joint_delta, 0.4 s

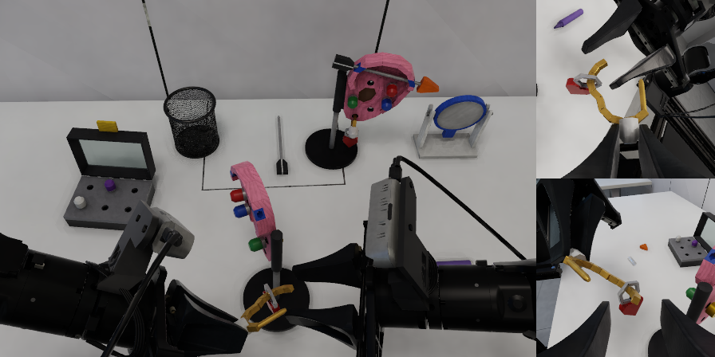R joints 25 84 -23 -72 -55 36, 194 -29 190, 18 93 -33, 98 -19 -2, 40. L joints -24 70 -33 -72 55 63, 148 41 215, -3 -86 -51, -68 -36 64, 15. Camera 2 0 623, 62 0 -78, -1 -100 -1

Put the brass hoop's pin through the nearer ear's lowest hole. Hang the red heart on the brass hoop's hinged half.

R446461519469511538501 L570579533486494694485
